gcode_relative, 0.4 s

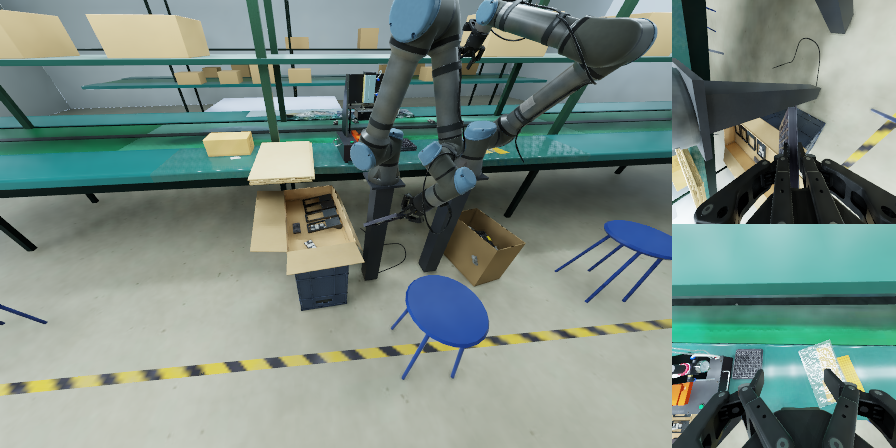R 370 -276 1153, 46 0 -89, -2 -100 -2, 88. L -215 196 680, 51 29 -81, -76 -28 -58, 15. Camera -926 608 1254, 77 -13 -63, -17 -99 0

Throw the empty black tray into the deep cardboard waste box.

T2 G91 G1 X-74.1 Y-190.5 Z-43.5 A-8.9 B1.6 C-7.9 S0.0
